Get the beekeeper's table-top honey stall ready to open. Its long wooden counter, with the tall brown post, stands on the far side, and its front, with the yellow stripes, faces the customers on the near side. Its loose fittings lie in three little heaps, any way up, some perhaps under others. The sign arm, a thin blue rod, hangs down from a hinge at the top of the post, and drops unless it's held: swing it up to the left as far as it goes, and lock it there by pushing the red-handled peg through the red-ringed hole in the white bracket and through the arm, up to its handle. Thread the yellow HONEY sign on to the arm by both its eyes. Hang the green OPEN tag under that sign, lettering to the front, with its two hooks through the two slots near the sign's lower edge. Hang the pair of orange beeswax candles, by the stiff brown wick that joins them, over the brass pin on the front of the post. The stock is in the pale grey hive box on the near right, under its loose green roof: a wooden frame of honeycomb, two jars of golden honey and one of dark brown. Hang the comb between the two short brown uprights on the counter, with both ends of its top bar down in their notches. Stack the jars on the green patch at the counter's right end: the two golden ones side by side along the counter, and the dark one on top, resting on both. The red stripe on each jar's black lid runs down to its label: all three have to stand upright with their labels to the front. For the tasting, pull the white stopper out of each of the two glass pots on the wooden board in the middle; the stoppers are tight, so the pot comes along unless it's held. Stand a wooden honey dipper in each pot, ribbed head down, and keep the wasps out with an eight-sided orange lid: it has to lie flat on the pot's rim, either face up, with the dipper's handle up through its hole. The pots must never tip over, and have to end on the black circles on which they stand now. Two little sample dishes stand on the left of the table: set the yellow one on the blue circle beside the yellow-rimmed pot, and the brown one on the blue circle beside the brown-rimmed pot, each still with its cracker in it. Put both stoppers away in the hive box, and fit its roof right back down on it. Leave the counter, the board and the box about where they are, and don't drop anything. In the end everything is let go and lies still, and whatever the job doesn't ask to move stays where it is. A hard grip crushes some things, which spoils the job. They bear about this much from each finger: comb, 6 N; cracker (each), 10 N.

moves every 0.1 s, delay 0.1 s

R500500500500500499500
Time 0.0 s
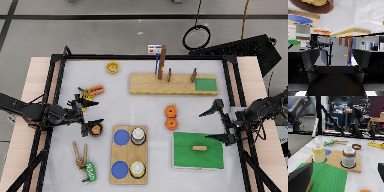C565 R560703314402510483483498599080 L458726337590531530466507594080

R500500498500499496500
R501501496499499491500
R502502494499498486500
R502502492499498483500
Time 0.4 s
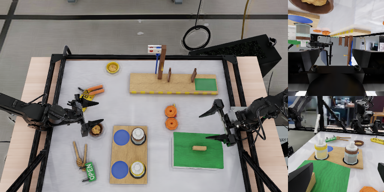C565 R560704312404521481481501598080 L458726337590531530466507594080

R501502492499499480500
R502502489499499477500
R501503489499501475500
R501503487500502474500
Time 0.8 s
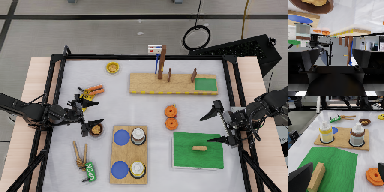C565 R561705307418553480482509598080 L458726337590531530466507594080

R501504487501503473500
R501504486502504473500
R500506486503506473500
R501506486504506474500
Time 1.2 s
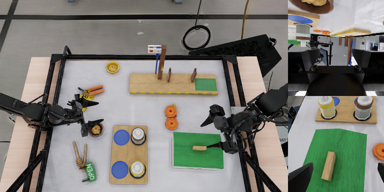C565 R561708302443581487492510599080 L458726337590531530466507594080

R501506487504507477500
R500506489504507480500
R500507490505507482500
R500505492505506486500
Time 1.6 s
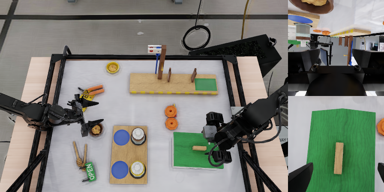C565 R561710297467594497503504600080 L458726337590531530466507594080

R500503493504504490500
R500503496502502494500
R500501499501501497500
hold
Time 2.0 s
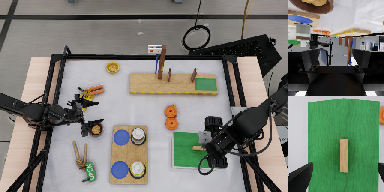C565 R561711296474596501506501600080 L458726337590531530466507594080

hold
hold
hold
R499502500500500500460
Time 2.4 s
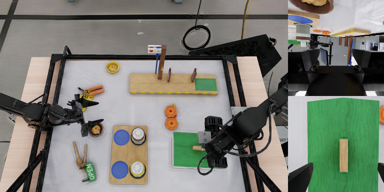C565 R561711296474597501506501600080 L458726337590531530466507594080

R498504499500500500460
R498506500501500500466
R498506500501500500485
R498507500501500500495
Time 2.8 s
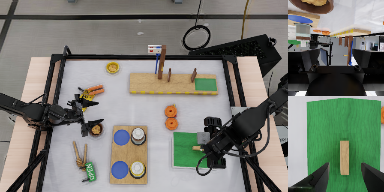C565 R560713296474597502506500600034 L458726337590531530466507594080

R497508500
R497511501
R497512500
R496513500
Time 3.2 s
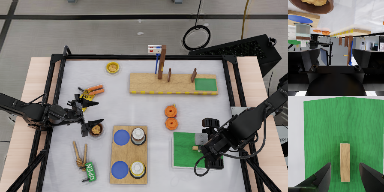C565 R559717296474596502507500600034 L458726337590531530466507594080

R497513500
R498512500
R498510500
R498506500
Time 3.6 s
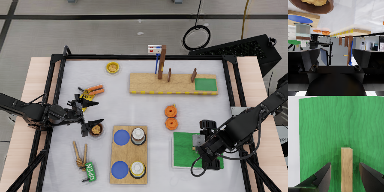C565 R558721296474596502507500600034 L458726337590531530466507594080

R500503500
R501501500500500499473
R500500500500500499473
R500500500500500500484
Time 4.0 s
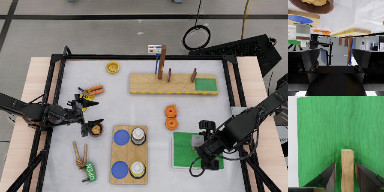C565 R558722296474597502507500600012 L458726337590531530466507594080

R500500500500500500495
R500500501500500500495
R500500500500500500495
R500494500
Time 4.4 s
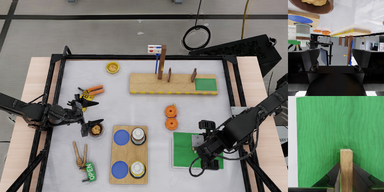C565 R558721296474597502507500600012 L458726337590531530466507594080

R500488500
R498472494499500502490
R496460488498500503490
R493454479497500505490
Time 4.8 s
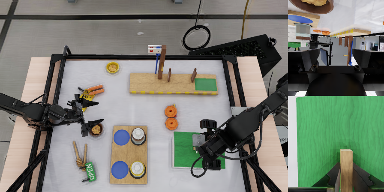C565 R557712293472596501506501600012 L458726337590531530466507594080

R491454473496500507490
R491455470496500508490
R490455470496500507490
R492463476497501506490
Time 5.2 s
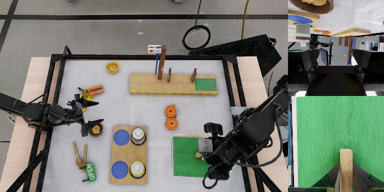C565 R554694282464593496506506600012 L458726337590531530466507594080

R494470481497501505490
R497485490
R498495497
hold
